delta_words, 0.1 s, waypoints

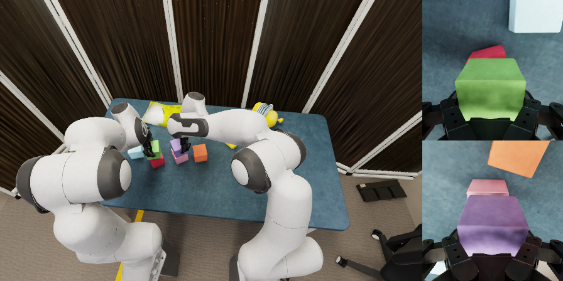R -153 966 589, -30 94 -16, 46 0 -89, 68. L -285 968 572, 17 98 3, -17 0 98, 66. Camera 1099, 1 84 54, 100 -1 0

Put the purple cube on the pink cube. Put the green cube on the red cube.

R left 6 down 1 away 5 cw 1 close 40 L near 2 tipaway 0 close 40
